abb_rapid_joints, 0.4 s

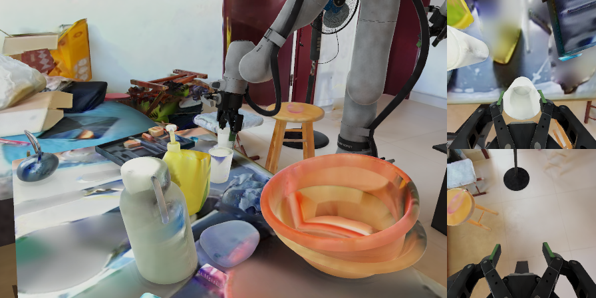R joints -4 -63 -7 -161 -2 127 -4, 349 -363 356, 48 0 -88, -3 -100 -1, 91. L joints 51 -3 8 -151 17 154 -51, 229 703 90, -3 17 -99, 99 13 -1, 73. Camera -923 1180 564, 85 -35 -39, -37 -93 0
T_ROB_R: MoveAbsJ [-4.2,-63.1,-6.8,-161.5,-2.3,127.0,-4.0], vmax, fine, tool0;
T_ROB_R: g_MoveTo 90.8;
T_ROB_L: MoveAbsJ [51.1,-2.8,8.2,-150.8,16.8,154.5,-50.8], vmax, fine, tool0;
T_ROB_L: g_MoveTo 73.0;

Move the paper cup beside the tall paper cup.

T_ROB_L: MoveAbsJ [54.1,-8.2,11.7,-157.5,18.2,156.9,-45.5], vmax, fine, tool0;
T_ROB_L: g_MoveTo 33.3;
